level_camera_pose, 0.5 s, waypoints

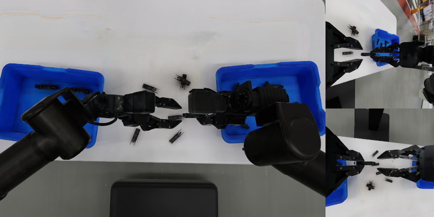R 114 725 87, -34 94 0, 0 0 100, 14. L 39 719 88, 79 61 -1, -1 0 -100, 32. Camera 851, 0 99 14, 100 0 0
R528681272466594500500500600014 L510680272579561499499500400032

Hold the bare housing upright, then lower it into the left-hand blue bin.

R528681272466594500500500600000 L514684272579561499499500400032
